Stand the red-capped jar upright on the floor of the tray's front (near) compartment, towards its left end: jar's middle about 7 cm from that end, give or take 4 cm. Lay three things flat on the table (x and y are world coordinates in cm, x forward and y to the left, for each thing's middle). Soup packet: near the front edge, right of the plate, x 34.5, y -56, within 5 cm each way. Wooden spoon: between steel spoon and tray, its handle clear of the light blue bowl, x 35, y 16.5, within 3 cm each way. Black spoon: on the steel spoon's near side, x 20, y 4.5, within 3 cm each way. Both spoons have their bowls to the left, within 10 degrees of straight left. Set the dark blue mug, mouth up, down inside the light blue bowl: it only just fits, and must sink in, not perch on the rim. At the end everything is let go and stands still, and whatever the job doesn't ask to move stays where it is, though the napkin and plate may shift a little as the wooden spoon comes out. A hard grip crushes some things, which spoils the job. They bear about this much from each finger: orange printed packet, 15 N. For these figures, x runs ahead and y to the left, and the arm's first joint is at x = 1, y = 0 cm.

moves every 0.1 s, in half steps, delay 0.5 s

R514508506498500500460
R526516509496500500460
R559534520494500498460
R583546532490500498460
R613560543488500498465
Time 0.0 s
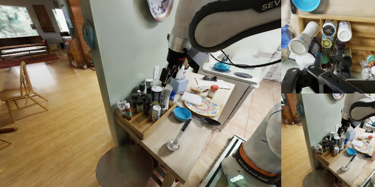C535 R534565364496597523433514427088e629485271

R631568550488500498474
R641574552488500500484
R643576550488498500494
R643578548488498498500
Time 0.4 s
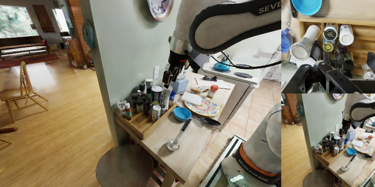C535 R538568365497598520432513428060e629485272

R641580548490498498500
R635590546490498498500
R629600544490498498500
R615606537492498498500
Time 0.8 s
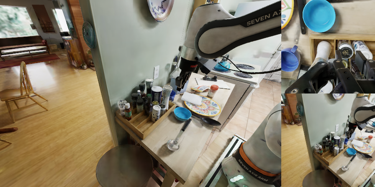C535 R557579372499599511431507428029e630485273

R603608531494498498500
R579594524
R560578516
R540554513
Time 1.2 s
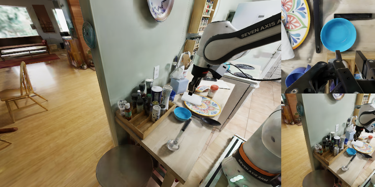C535 R578591378499600504430502428029e630485275

R530536511
R520518509
R516508510
R512502508
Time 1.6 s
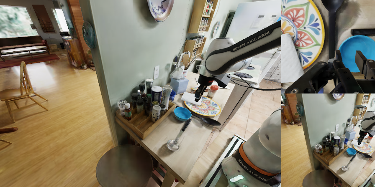C535 R592607381499600500430499429029e626482283

R512500508
R512500508
R512500508
R510500504
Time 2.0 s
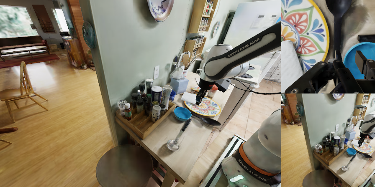C535 R595612382500600499430499429029e624481288

R506500502
hold
hold
hold
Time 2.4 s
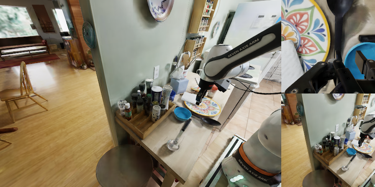C535 R595613382500600499430499428029e624481288

hold
R506510492498500498500
R514522486
R527550471496502494500
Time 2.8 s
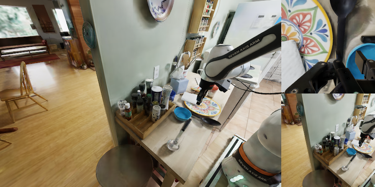C535 R597613383500600500431500428029e624481288

R539572459494502494500
R539590459494502494500
R533600467494504494500
R522594481496502494500
R512588494496502496500
R508572502
R504560504
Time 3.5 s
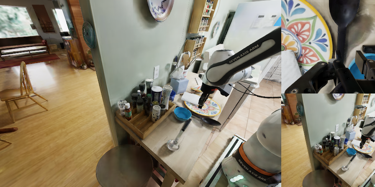C535 R600619379502600499431500428029e623481290

R500544504
R496532506
R494524508
R492518508
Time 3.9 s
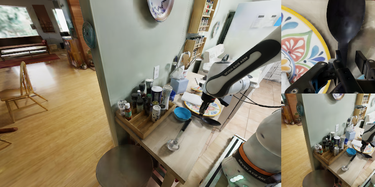C535 R604632375504600498430501428029e619480300

R492512510
R494508510
R494506510
R494504510
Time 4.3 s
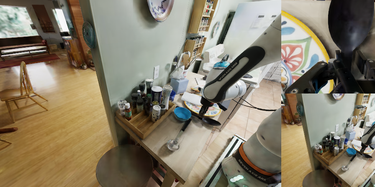C535 R605638374504600497430501428029e615481309

R494502510
R494502510
R498502506
hold
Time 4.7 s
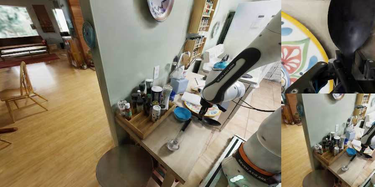C535 R604640374504600497430501428029e614481311

hold
hold
hold
hold
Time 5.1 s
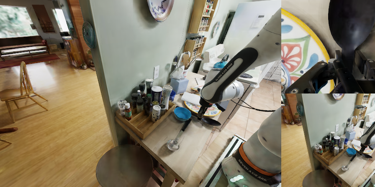C535 R604640375504600497430501429029e613481312

R500498500500500500470
R500498500500500500470
R500498498500500500473
R500498496500500500479
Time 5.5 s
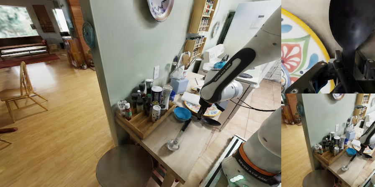C535 R604641375504600497430501429029e612481313

R500498496498500500479
R500498498500500500479
hold
hold
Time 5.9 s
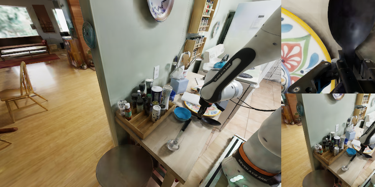C535 R604641376504600497430501429021e612481313

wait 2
R502482500
R504466502
R504436504
R504410506
R496386498506514498490
R486372490508526496490
R469396469512554490490
R457426453516576484490
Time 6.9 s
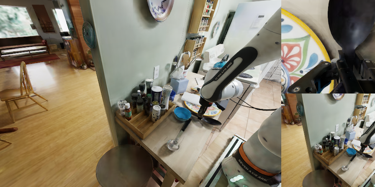C535 R604639375504600495430500428021e614481310

R450462435515594480490
R448488425513604476490
R446500419511608476490
R444504420507610474490
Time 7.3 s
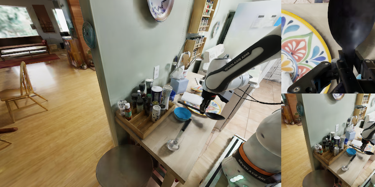C535 R604627375505600494427499431021e620480296

R442508414503612474490
R437510408501612474490
R429516392495610472490
R419520378491608472490
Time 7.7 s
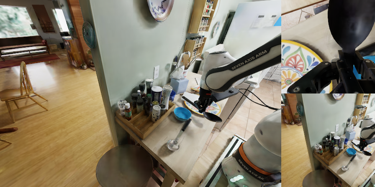C535 R595617366513599496404511473021e621482279

R412530368487602474490
R412540364483596476490
R435558398486570482490
R458572431490546488490
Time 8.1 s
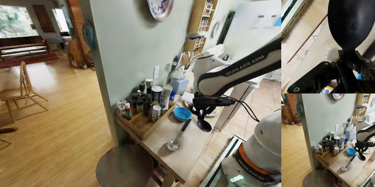C535 R587618352521597486407524528021e617483275

R479580463494526492490
R489584478496516496490
R494574484498510496490
R496560488500508498490
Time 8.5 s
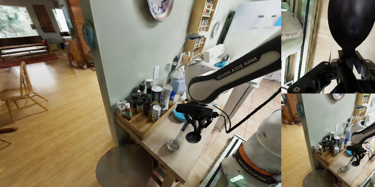C535 R576622333521593470434536566021e614483276

R494542492500508498490
R494528496502506498490
R494518498502506498490
R494514500504506500490
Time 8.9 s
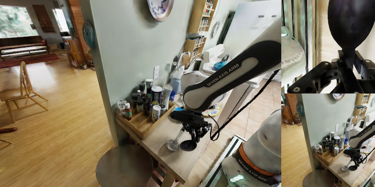C535 R573631327520591464445541573021e609481285

R494512502504506500490
R494512500504504500490
R496510498
R500508498
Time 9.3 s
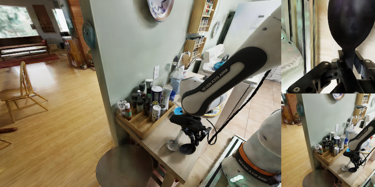C535 R573635326520590463446542573021e605480292

R502506500
R502504500
hold
hold
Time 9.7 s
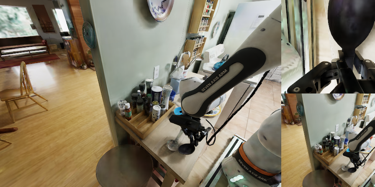C535 R572636326520591463446541574021e605480293

hold
hold
R502498500500500500514
R502498500500500500511
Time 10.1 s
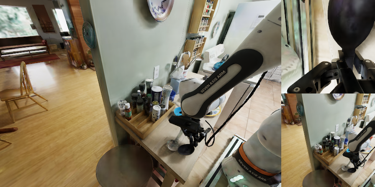C535 R572637326520591464447541574021e604480294

R502498500500500500511
hold
hold
hold
hold
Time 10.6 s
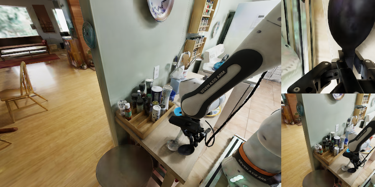C535 R572637326520591463447541574024e604480294

hold
hold
hold
hold
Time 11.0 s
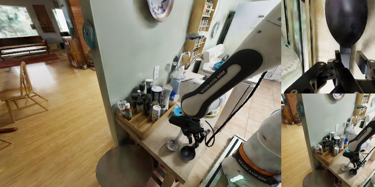C535 R572637325520591463447541574031e604480294

R496482506
R492468512
R487436524
R481408537
R490398572504484504500
R507398606510468506500
R532418635514448510500
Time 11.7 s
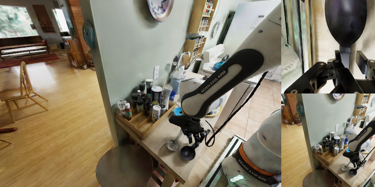C535 R572637326520591464447541575031e605480293

R548438651516434512500
R558452658514426514500
R559462664514424518500
R555466669513422520500
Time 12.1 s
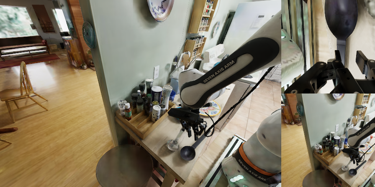C535 R570626332519592466445539574031e609481285

R555468671511420522500
R551470673509418522500
R549474677507418522500
R533484683503414520500
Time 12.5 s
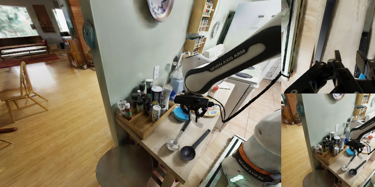C535 R577616353521596481422528557031e612481281

R521492689500410518500
R491506692496408512500
R461520691494406510500
R425534684494406504500
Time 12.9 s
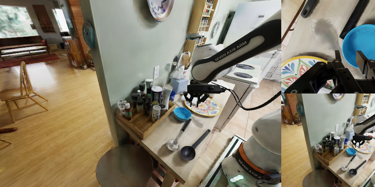C535 R585610377512599496404513524031e613481284

R405546681494406500500
R399552667494414498500
R398552655494418496500
R417548626494434496500
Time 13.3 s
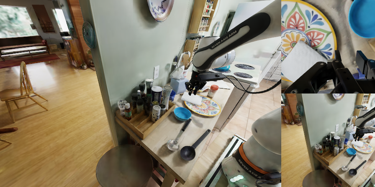C535 R588605400502600502402503480031e612480298

R431540604494446496500
R452534575494462496500
R466526557494472496500
R479522539496482498500
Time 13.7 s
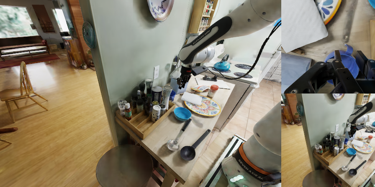C535 R576607423499600503420501440031e606484319

R487520524496488498500
R492518516496492498500
R492518512496494498500
R492518510496496498500
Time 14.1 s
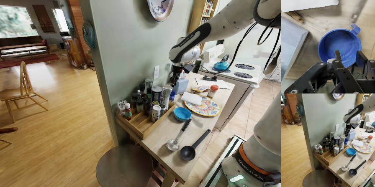C535 R567610436500600502438501422031e600489333

R494520510496496498500
R494518510
R494514508
R496508506
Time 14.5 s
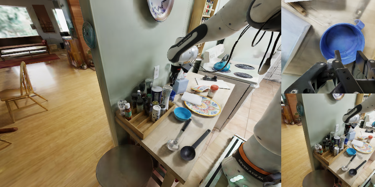C535 R566610438500600502442501419031e599491335

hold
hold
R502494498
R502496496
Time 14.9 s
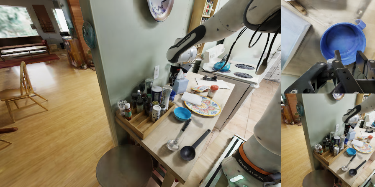C535 R565612439500600501443500418031e598492337

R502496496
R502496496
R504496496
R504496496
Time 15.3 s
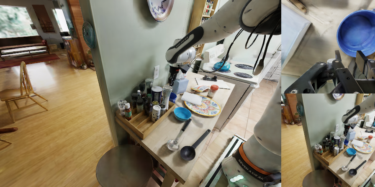C535 R565613440500600500443500418031e597493339

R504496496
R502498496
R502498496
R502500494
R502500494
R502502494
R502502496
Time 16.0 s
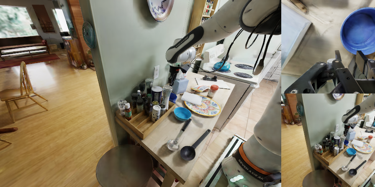C535 R565613440500600500443500418031e597493338

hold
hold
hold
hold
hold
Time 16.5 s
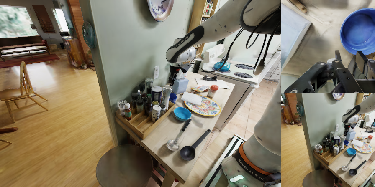C535 R565613440500600500443500418031e598493338

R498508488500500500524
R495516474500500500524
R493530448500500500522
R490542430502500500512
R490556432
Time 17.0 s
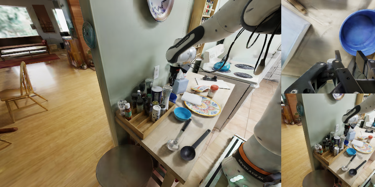C535 R565613439500600500443500418031e598493338

R492564442
R495568466
R496570484
R494568500
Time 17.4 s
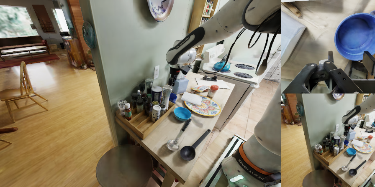C535 R565616435501600499444499417054e597492337

R492568508
R490558512
R488548512
R486532512
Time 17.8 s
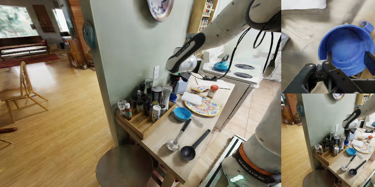C535 R564625426501600499445500417056e597491335

R486520512
R486512512
R486510512
R488508512
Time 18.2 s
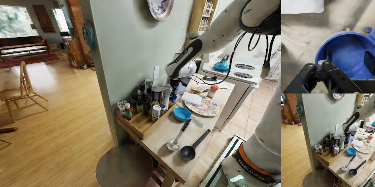C535 R565632425501600499444500417056e596493338

R492508510
R498504510
R500502508
R502500506
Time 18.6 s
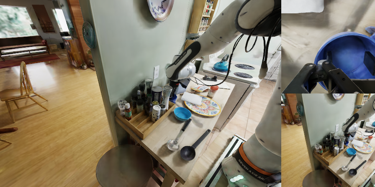C535 R565635425501600499444500417056e595495340

hold
hold
hold
hold
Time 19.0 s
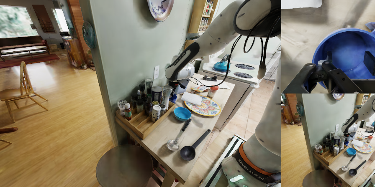C535 R563636426501600500443500418056e595495341

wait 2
R502498498500500500532
R502498498500500500532
R502498498500500500529
R502498498500500500520
R502498498500500500517
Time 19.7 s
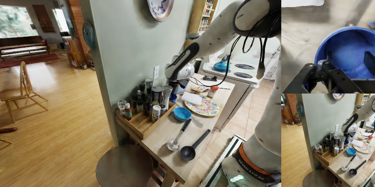C535 R563636427500600500443500418056e595496341

R502500498500500500517
R502498498500500500517
R502498498500500500517
R502500498500500500517
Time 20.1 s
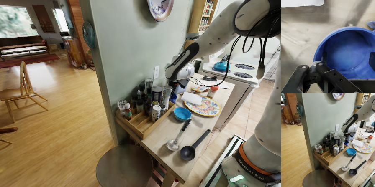C535 R563636427500600500443500418071e595495341

R502500498500500500517
R502500498500500500517
R502480498500500500517
R502462498500500500517
R504422496500500500517
R508390492500500500517
R533386455500500500517
R560398416500500498517
R578436368498498498517
R589468331498498498517
R565492314500496498517
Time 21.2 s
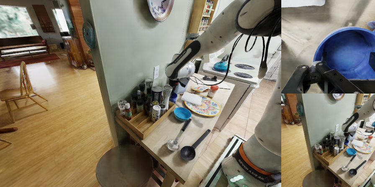C535 R563631427500600500443500418071e596494338

R539504313502496500517
R508506344506496500517
R487506372506498500517
R480500415508498502517
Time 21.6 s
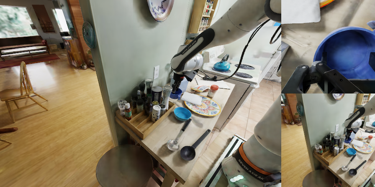C535 R569619418500600500442500419071e602486326

R481498447508500502517
R489496472506500502517
R494494488506502502517
R494494498504502502517
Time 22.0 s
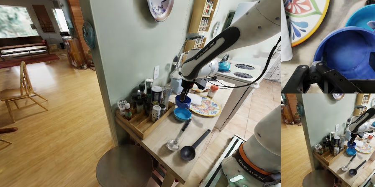C535 R575620393501600497443498418071e608481309

R494494500504502502517
R494496500504500502517
R494496500504500502517
R494496500504500502517
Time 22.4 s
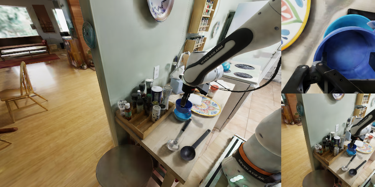C535 R573621384501600498443499418071e609480302

R496496498502500500517
R498498498502500500517
R500498500500500500517
R502500502500500500517
R502500502500500500517
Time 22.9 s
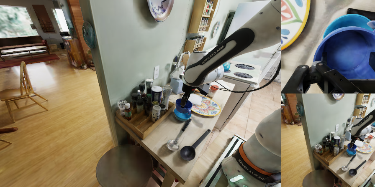C535 R573620384501600499443500418071e610480301

R502502502500500500517
R502502502500500500517
R502502502500500500517
R500502500500500500517
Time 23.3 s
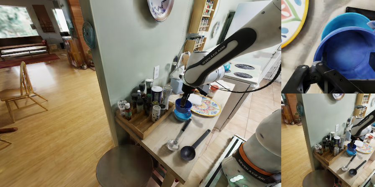C535 R572620384500600500443500418071e610480300

R500502500500500500517
R500502500500500500517
R500500500500500500517
R500500502500500500517
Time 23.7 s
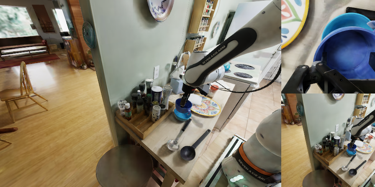C535 R573620384500600500443500418071e610480300

R504510488500500498517
R505520474500500498517
R505534472500500500517
R503544476500500500517
R502548486500500500517
R500550494498500500517
R498546500498502500517
R496542502498502500517
R496530504498502500517
R496520502498502500517
